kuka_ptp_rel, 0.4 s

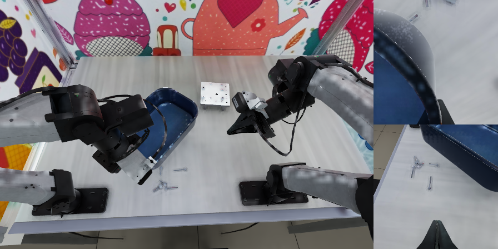R joints 5 65 50 -83 -52 -98, 125 -157 174, -15 78 -61, 99 17 -2, 0. L joints -67 68 52 -68 -2 63, 84 121 112, 8 -8 -99, -76 64 -11, 3. Camera -123 -12 609, 53 -5 -85, -5 -100 3

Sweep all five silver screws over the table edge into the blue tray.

L: PTP_REL {A1 -15.83, A2 0.51, A3 0.26, A4 0.00, A5 -0.07, A6 -4.23}
L: GRIP(0.0)
